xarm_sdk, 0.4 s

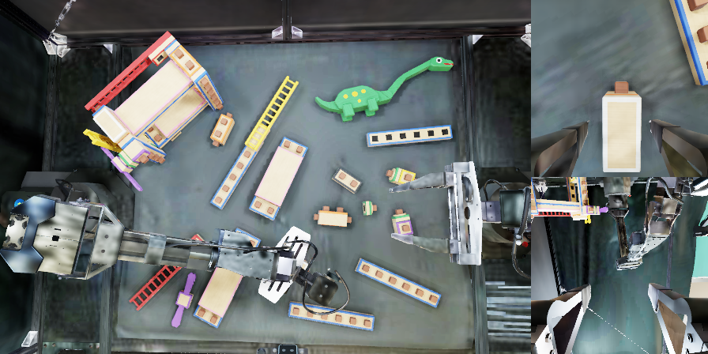R -3 -168 300, 0 100 -1, -100 0 4, 61. L -113 -10 35, -12 -22 -97, -88 47 0, 57. Camera -6 5 862, 10 6 -99, 0 -100 -6
right.set_servo_cartesian([-2.5, -167.7, 300.2, 110.6, 87.6, -159.5])
right.set_gripper_position(850)
left.set_servo_cartesian([-112.6, -10.2, 35.5, 179.8, -14.8, -117.9])
left.set_gripper_position(791)

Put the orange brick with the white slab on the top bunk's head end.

right.set_servo_cartesian([-2.5, -167.7, 300.3, 110.1, 87.6, -160.0])
left.set_servo_cartesian([-111.8, -9.6, 29.0, 179.8, -14.5, -117.9])
left.set_gripper_position(782)
